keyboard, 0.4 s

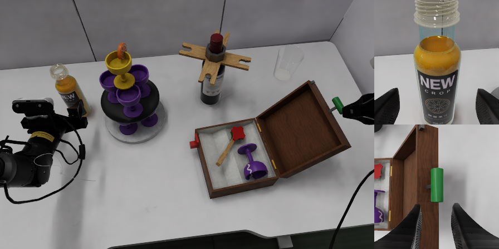R 336 470 312, -25 85 45, 96 17 21, 26. L -308 584 405, -1 35 94, 100 -1 1, 71. Camera 694, 0 86 51, 100 0 0

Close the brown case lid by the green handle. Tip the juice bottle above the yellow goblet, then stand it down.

R> x1
